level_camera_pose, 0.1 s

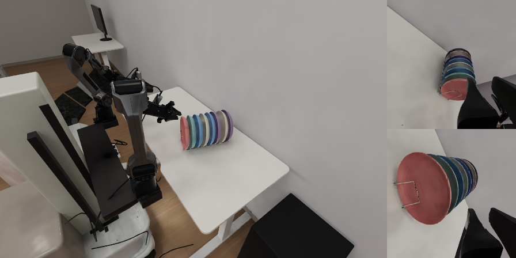R -82 534 758, 78 50 37, 56 -82 -9, 26. L -258 519 1017, 96 26 -5, 20 -84 -51, 32. Camera 805, 0 64 77, 100 0 0
R480633439578550537556418491026 L435630504596526495520416449032

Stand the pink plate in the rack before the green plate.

done
